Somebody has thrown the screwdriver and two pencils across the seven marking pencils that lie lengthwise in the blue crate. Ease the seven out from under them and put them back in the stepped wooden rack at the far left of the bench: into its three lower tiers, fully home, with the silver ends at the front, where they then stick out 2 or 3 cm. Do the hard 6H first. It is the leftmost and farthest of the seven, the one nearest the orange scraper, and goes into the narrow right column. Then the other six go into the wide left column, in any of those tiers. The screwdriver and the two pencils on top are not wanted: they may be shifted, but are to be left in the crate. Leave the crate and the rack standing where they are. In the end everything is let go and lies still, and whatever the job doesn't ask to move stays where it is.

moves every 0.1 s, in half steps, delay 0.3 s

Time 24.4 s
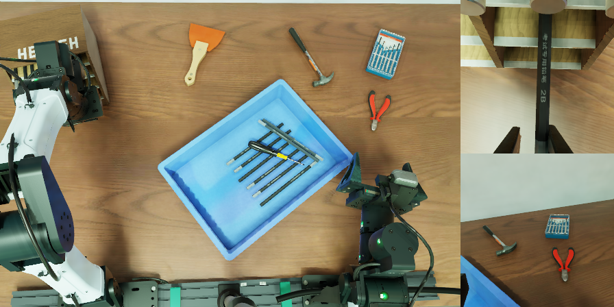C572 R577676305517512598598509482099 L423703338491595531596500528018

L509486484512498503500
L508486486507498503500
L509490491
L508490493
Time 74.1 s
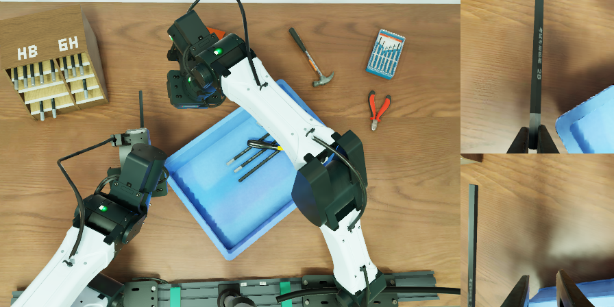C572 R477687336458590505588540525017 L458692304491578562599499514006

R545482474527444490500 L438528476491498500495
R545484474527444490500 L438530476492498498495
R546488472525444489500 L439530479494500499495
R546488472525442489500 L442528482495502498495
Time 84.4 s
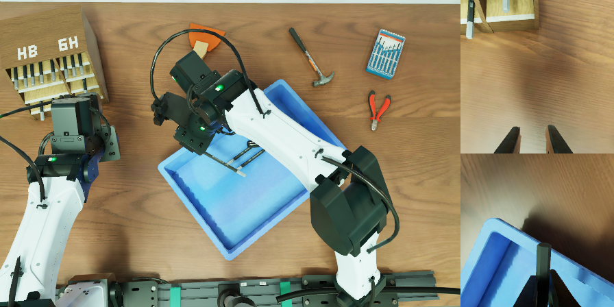C572 R480693318462592495542523588007 L438690319489583555599502517017

R476486538490544507494 L537466482512496499500
R478486538488544508494 L539462483513496500500
R475484546488548508494 L548458478512498499500
R474484547489548510494 L561450473514500498500
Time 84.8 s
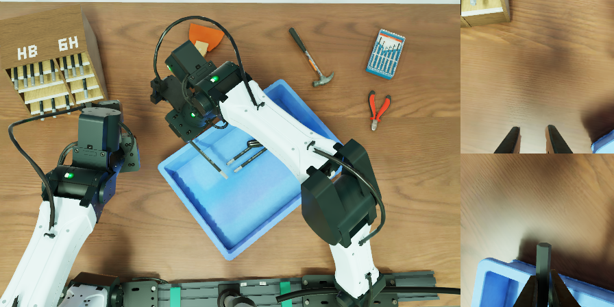C572 R476693324458591499563530572007 L449685313492582557599502512017

R477486540488544508494 L559442476518498495500
R479486537490542508494 L544448485518496495500
R478484538490540508494 L528458491515492496500
R481486537490540508494 L519466493512492497500
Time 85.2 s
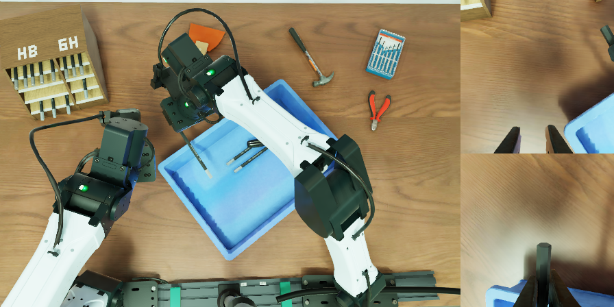C572 R473692329456590502575536556007 L458681308494581558600502507017

R480486539490540508494 L519470493512494497500
R482488536490538508494 L518486490507496499500
R482488534490536508494 L517500488504496500500
R485488528491530505494 L511506490502496501500
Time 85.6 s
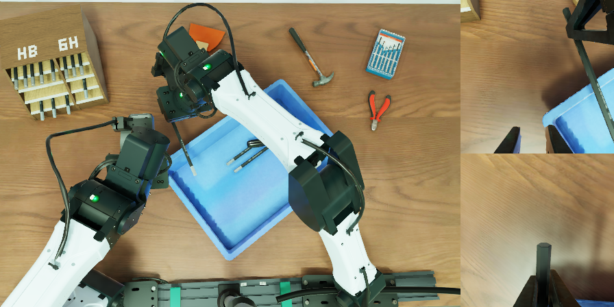C572 R470692333454589504582541540007 L464678306495579561600502506017

R485488528490530507494 L509512495502494501500
R485488528490530507494 L506518496502494501500
R489490524493526506494 L503518497
R491496520492524503494 L503518497504496500500
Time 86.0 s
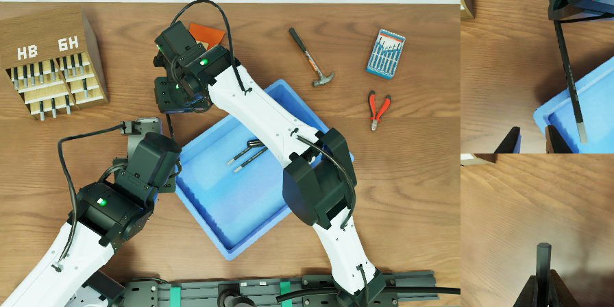C572 R468692337452588507586545526007 L467678304495579561600502506017

R491500520492522503494 L504522495
R491504520492522503494 L507524494502500501500
R494502517495518502494 L502522495
R495496515497514501494 L502516496503498499500
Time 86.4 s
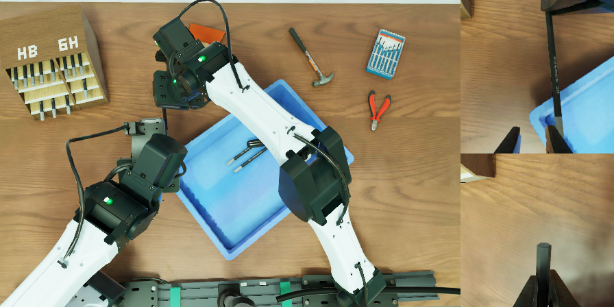C572 R467692339451587507587547515007 L468679305495578562600501506017

R494488513501510503494 L504512502
R494488513501508503494 L504510500
R495488511502506501494 L502512496
R497488512502506501494 L500508496
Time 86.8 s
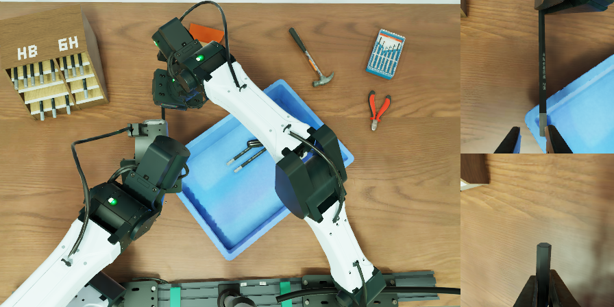C572 R467694340452587507587548508007 L469681305496578563600501506017

R498492508 L500506496
R500498504 L500506496
L500506496
L498506495
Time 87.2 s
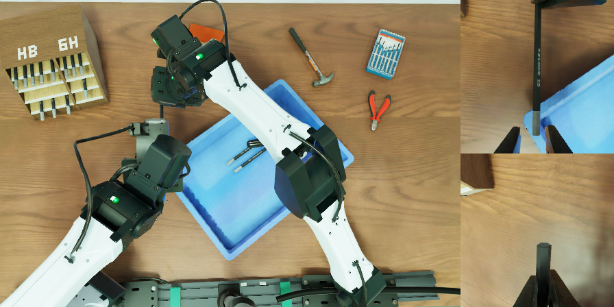C572 R466692341451587509587549506007 L469681305495578562600501506017

L497504497
hold
hold
hold
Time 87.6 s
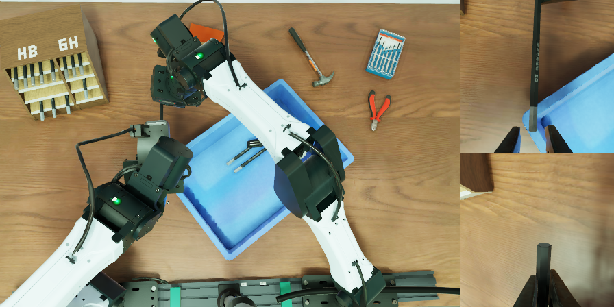C572 R466692342451587509587548505007 L470682305495578562600501506017

hold
hold
hold
L500508500500504500500
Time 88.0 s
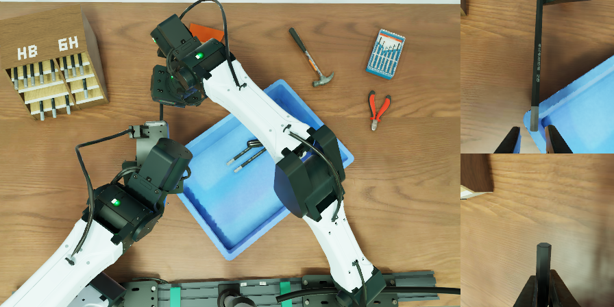C572 R466692342451587509587548505007 L469682305495577563600501507017

L497518501497506501500
L496526500
L497530503497504501500
L497524503
L497524501
L501522503
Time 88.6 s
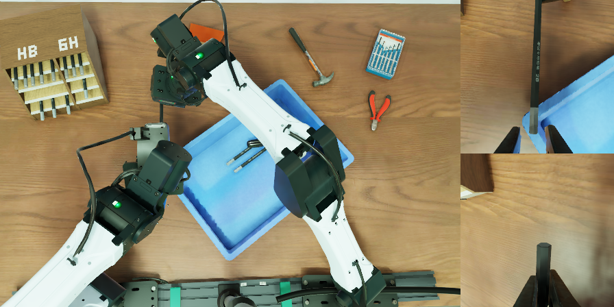C572 R466692342451587509587548505007 L469684305496576564600500506017

L501526503
L499528502495504502500
L500528500495504502500
L500528500495504502500
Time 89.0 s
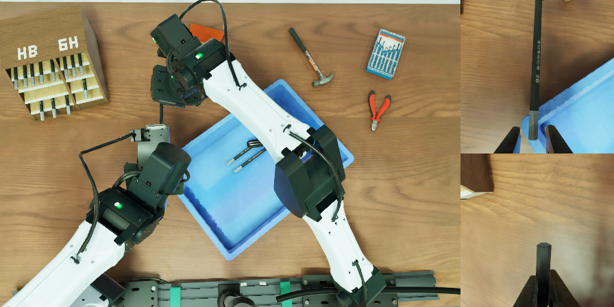C572 R466692342451587509587548505007 L469687306496576565600500507017

L500522500495502502500
L498516499495502502500
L500510500
L500508500
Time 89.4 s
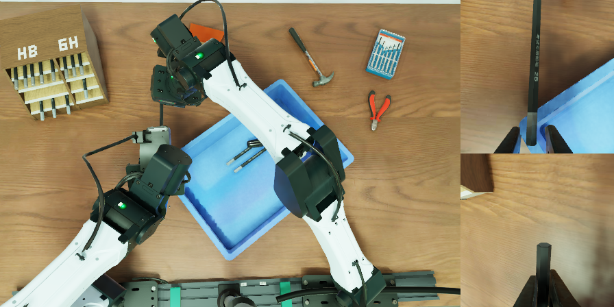C572 R466692342451587509587548505007 L470690306496576565600500506017

L500508500
L500508500
L500508500
L500504500
hold
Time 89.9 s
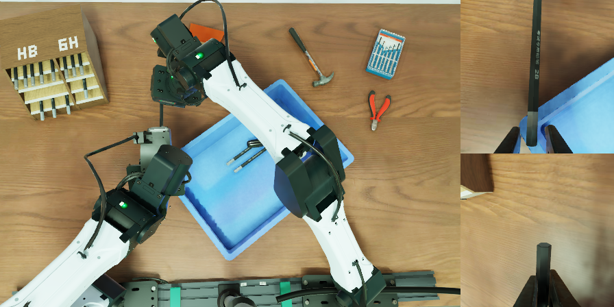C572 R466692342451587509587548505007 L470690306496576565600500506017

hold
hold
L500500500500502500483
L500500500500500500483
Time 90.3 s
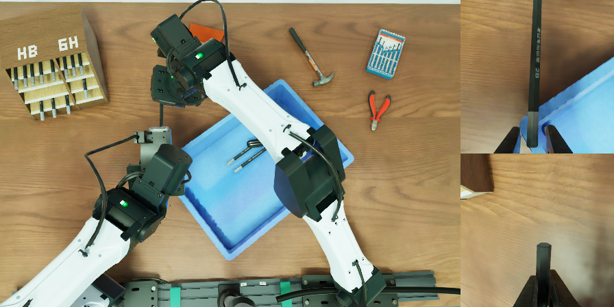C572 R466692342451587509587548505007 L469691306496577564600501506017

L500500500500500500495
L500500500500500500495
L500500500500500500495
R497500501502500501514
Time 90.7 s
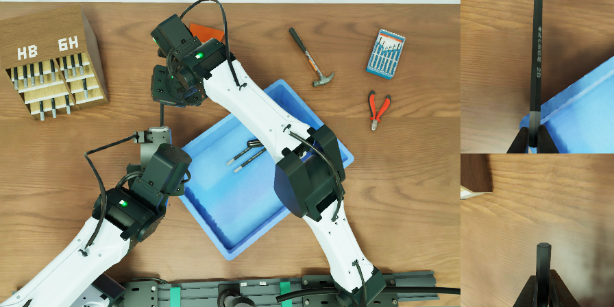C572 R466692342452587509587548505007 L469691306496577564600501506006

R497500501500500500511
R498500499500500500507
hold
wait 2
R503484499504498502500
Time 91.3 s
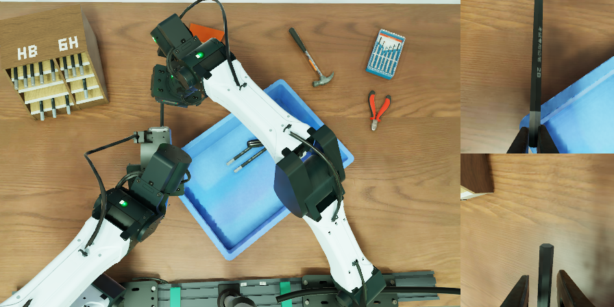C572 R466692342451587509587548505018 L469691306496577564600501505006

R507468499505496502500
R529450489504496500500 L498496499
R552434482503496499500 L496490498503500499495
R573424480508496497500 L477492496501498498495
R585418482513496495500 L456494495498494499495
R589434479516494494500 L435500488495492502495
R589456475519492491500 L429508483490492502495
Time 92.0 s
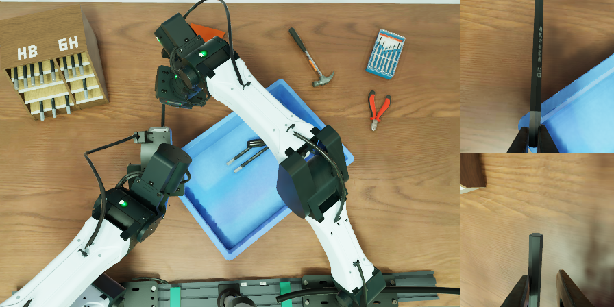C572 R470691341454588508589546504017 L469691306497577564600500505006

R589470473519492491500 L425510481490494502495
R591472474520492489500 L427508482490496502495
R592470476520490489500 L428508480491498500495
R591468478520490489500 L430510481492500498495
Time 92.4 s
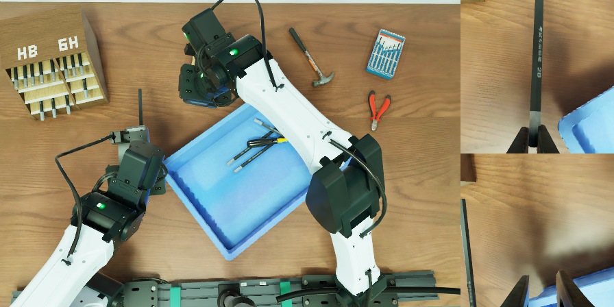C572 R483684338456589512590543507017 L458691305491579561599501513006

R590470475518490489500 L430510479492500498495
R589474475518490489500 L435512479492502498495
R589476475518490489500 L436514482493502497495
R589478475519488487500 L435518483493504497495
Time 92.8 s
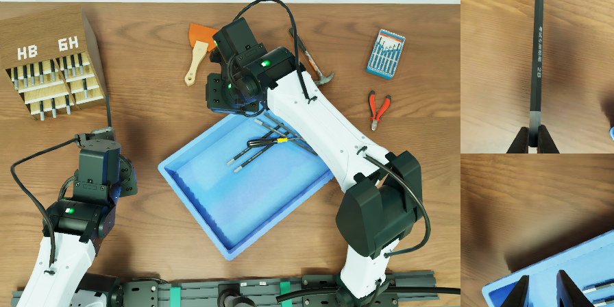C572 R498682334461590517592538511017 L443692303486581557598502521006

R589480473517488486500 L435516483495504496495
R590480471516488485500 L438514487497504497495
R590482471514488484500 L436500495503506497495
R589484468514488484500 L435490503507506499495
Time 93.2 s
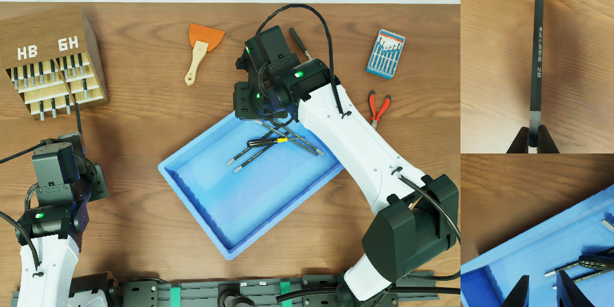C572 R511680331466591521594532516017 L428694300483583553596502528006

R561490473509490489500 L461486509509508500495
R544492476507490490500 L477480516510510502495
R532496477504490491500 L482476520510510502495
R535496476503492493500 L475478521508506502495
